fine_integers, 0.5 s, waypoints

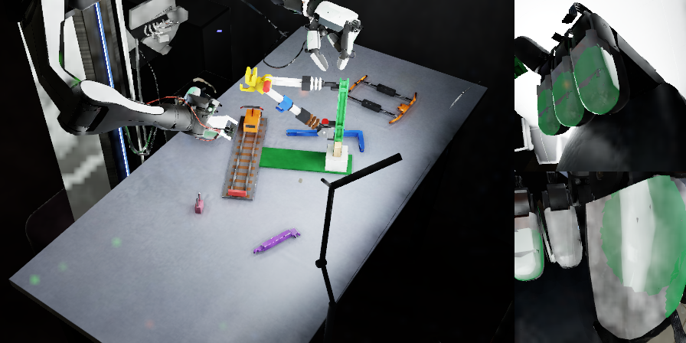R 231 78 12, 15 22 -96, 85 -52 1, 12, tips 34 91 71, 35 53 75, 22 75 8, 38 73 -4, 53 71 -16. L 477 226 224, 37 -74 -56, 93 26 27, 23, tips 27 -98 78, 26 -48 80, 19 -74 16, 36 -73 4, 52 -73 -7. Camera 999 -866 1044, -40 59 -70, 83 56 0
23068,7755,1180,-26129,-14735,-3579,1241,3406,9084,7073,3459,5327,7478,2174,7505,826,3809,7264,-436,5334,7077,-1611,47728,22607,22419,14435,16569,-4464,2347,2691,-9789,7849,2614,-4791,8002,1908,-7376,1603,3553,-7334,425,5177,-7321,-742

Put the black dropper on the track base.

22864,7826,1083,-26122,-14768,-3455,3251,3377,9636,7221,3479,4840,7664,2177,7505,830,3809,7264,-436,5333,7077,-1612,47713,22635,22347,14429,16576,-4497,2833,2696,-9706,7835,2616,-4919,7957,1908,-7376,1602,3552,-7334,424,5177,-7321,-742
